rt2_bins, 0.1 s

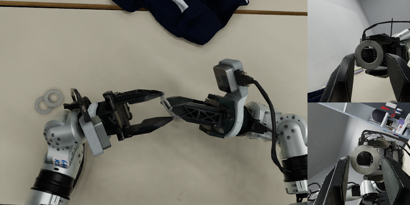R 303 -19 161, 18 91 38, 32 31 -89, 34. L 303 -1 158, 13 -92 36, -87 -28 -40, 34. Camera 241 10 683, 13 0 -99, -3 -100 0

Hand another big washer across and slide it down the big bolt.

0 128 128 128 128 128 128 255 128 128 128 128 128 128 108
